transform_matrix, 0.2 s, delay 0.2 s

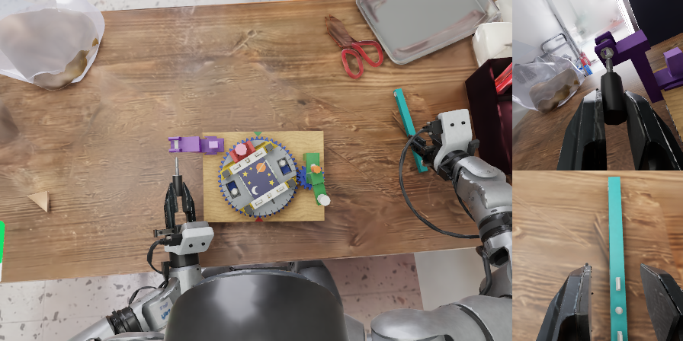R 330 -335 54, 71 12 -69, 15 -99 -2, 34. L 234 139 122, 99 7 10, 11 -88 -46, 16. Camera 106 9 737, 24 -1 -97, -5 -100 0
right matrix: 0.686 0.150 0.712 0.330 0.093 -0.989 0.118 -0.335 0.721 -0.015 -0.692 0.054; gripper: 0.034
left matrix: -0.055 0.111 0.992 0.234 -0.472 -0.878 0.072 0.139 0.880 -0.465 0.101 0.122; gripper: 0.016

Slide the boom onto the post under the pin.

right matrix: 0.700 0.143 0.700 0.327 0.100 -0.990 0.102 -0.340 0.707 -0.001 -0.707 0.039
left matrix: -0.057 0.110 0.992 0.234 -0.474 -0.878 0.070 0.139 0.879 -0.467 0.102 0.122; gripper: 0.000
